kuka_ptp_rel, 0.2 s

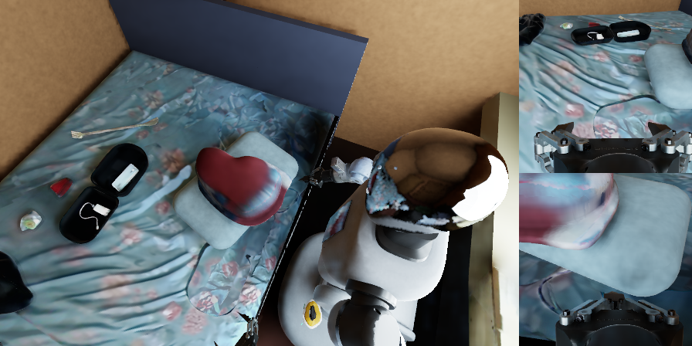R joints -114 75 52 118 15 -17 -19, 264 -347 83, 74 10 -66, 14 -99 1, 0. L joints 112 -78 -71 -136 -18 33 41, 291 316 240, 77 -25 -59, -29 -96 3, 103. Camera 182 307 1266, 20 -45 -87, -92 -40 0

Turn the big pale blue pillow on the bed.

R: PTP_REL {A1 0.47, A2 -0.99, A3 -1.38, A4 -1.24, A5 0.59, A6 0.27, A7 1.54}
